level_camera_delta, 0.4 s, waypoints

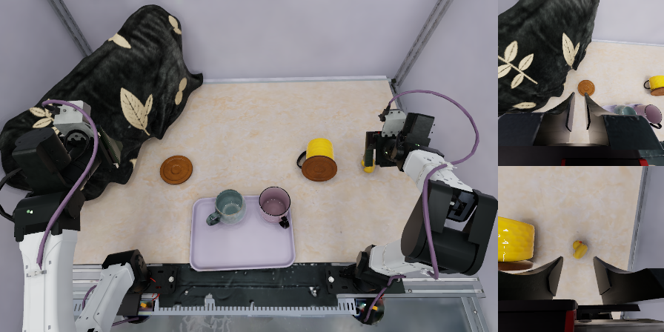R 374 766 460, -3 75 66, 100 -1 5, 66. L -334 556 375, 5 37 93, 100 -9 -2, 20. Camera 855, -2 87 49, 100 2 0

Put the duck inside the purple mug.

R506536515505506499501 L500500500500500500500
